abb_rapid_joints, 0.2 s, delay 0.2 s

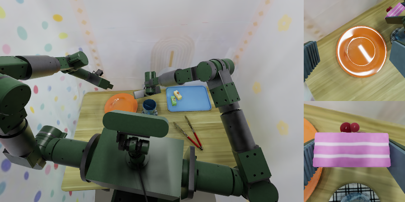R joints 29 116 124 77 -78 23 77, 488 91 97, 51 24 -83, 44 -90 1, 64. L joints 100 -108 82 118 -46 25 42, 394 284 272, 47 -17 -87, -34 -94 0, 80. Camera -122 -66 949, 55 10 -83, 17 -99 0
T_ROB_R: MoveAbsJ [29.4,116.2,124.2,76.5,-78.4,22.6,77.4], vmax, fine, tool0;
T_ROB_R: g_MoveTo 64.4;
T_ROB_L: MoveAbsJ [100.1,-107.6,81.6,118.2,-46.0,24.8,42.4], vmax, fine, tool0;
T_ROB_L: g_MoveTo 80.4;

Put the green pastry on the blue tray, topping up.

T_ROB_R: MoveAbsJ [18.9,119.0,134.1,68.1,-82.1,25.0,58.0], vmax, fine, tool0;
T_ROB_R: g_MoveTo 53.0;
T_ROB_L: MoveAbsJ [95.7,-105.0,87.5,123.6,-41.6,24.1,36.9], vmax, fine, tool0;
T_ROB_L: g_MoveTo 80.8;
